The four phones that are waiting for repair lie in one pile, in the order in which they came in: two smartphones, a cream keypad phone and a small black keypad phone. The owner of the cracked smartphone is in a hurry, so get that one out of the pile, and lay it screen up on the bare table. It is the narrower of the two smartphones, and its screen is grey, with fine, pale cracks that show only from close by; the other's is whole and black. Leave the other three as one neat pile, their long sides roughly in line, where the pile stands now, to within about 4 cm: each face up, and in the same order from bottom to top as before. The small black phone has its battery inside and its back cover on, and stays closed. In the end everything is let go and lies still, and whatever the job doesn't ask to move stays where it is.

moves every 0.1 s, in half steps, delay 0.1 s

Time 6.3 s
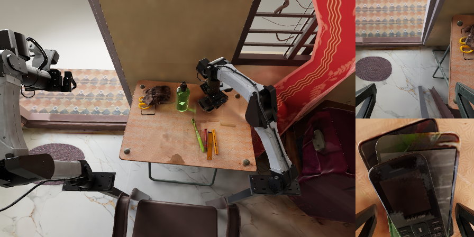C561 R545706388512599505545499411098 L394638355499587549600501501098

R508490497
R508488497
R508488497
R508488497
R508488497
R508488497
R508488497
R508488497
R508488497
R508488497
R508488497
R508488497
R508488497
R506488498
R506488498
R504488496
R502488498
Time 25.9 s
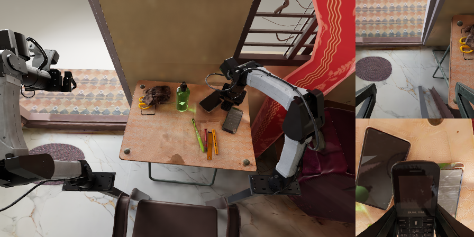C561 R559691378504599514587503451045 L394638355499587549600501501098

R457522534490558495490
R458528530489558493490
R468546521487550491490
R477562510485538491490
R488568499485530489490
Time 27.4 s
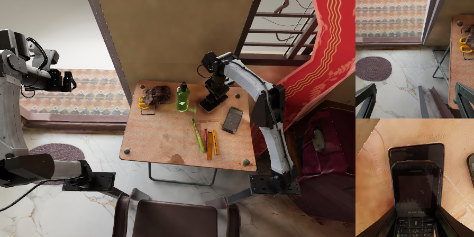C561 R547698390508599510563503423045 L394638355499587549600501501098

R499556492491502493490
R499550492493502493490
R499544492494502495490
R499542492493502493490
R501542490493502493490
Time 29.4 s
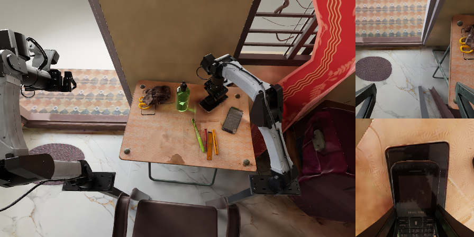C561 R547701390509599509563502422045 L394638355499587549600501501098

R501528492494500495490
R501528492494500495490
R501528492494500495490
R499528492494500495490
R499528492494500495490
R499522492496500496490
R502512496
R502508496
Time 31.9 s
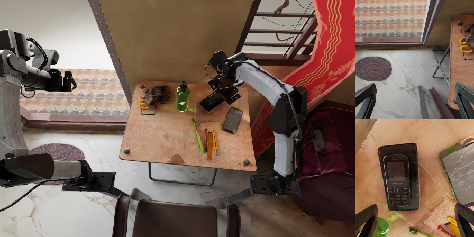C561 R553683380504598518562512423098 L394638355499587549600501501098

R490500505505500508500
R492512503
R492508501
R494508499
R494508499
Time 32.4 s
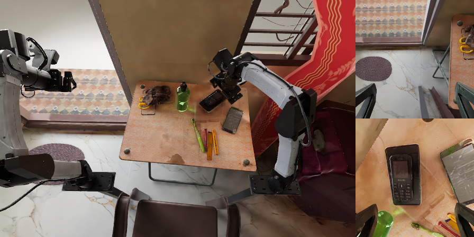C561 R553682381502598521562515423098 L394638355499587549600501501098

R494508499
R494508499
R494508497
R494508499
R494508499
R494508497
R494508497
R494508499
R494508499
R494508499
R494508499
R494508499
R496508496
R496508496
R498506496
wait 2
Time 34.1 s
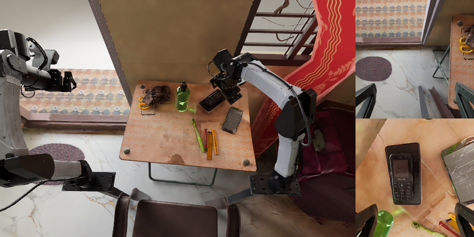C561 R552683380501598520562516423098 L394638355499587549600501501098

hold
hold
hold
hold
hold
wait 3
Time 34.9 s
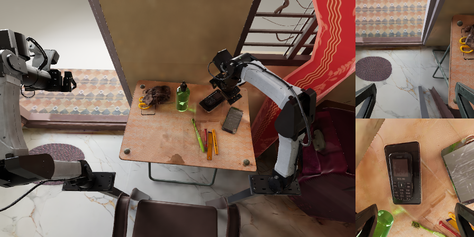C561 R552683380501598520562515423098 L394638355499587549600501501098

hold
hold
hold
hold
hold
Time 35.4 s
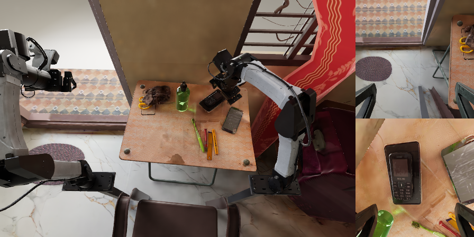C561 R552683380501598520562515423098 L394638355499587549600501501098

done
